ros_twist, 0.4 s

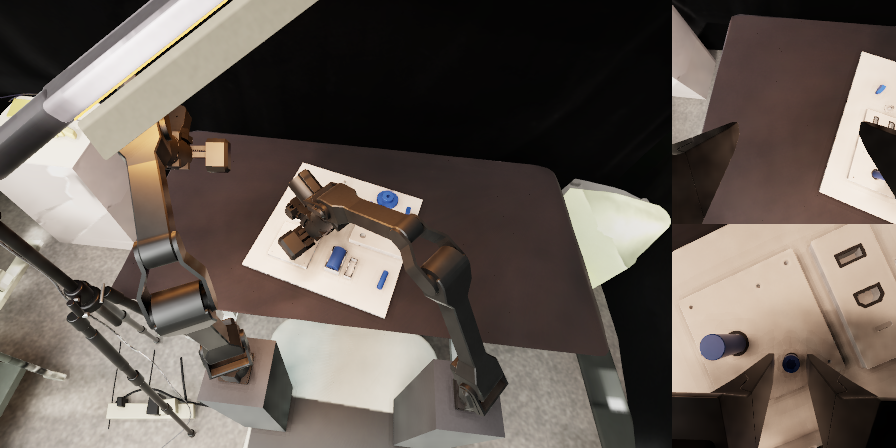R 328 141 45, 21 30 -93, 77 -64 -4, 23. L 335 376 282, 58 6 -81, 11 -99 0, 86. Camera -165 42 848, 56 3 -83, 11 -99 3

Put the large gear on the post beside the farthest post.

right_twist: {linear: {x: 0.125, y: -0.144, z: 0.061}, angular: {x: 0.08, y: -0.14, z: -0.37}}
right_gripper: {position: 0.043}
left_twist: {linear: {x: 0.000, y: 0.000, z: 0.000}, angular: {x: 0.00, y: 0.00, z: 0.00}}
left_gripper: {position: 0.086}
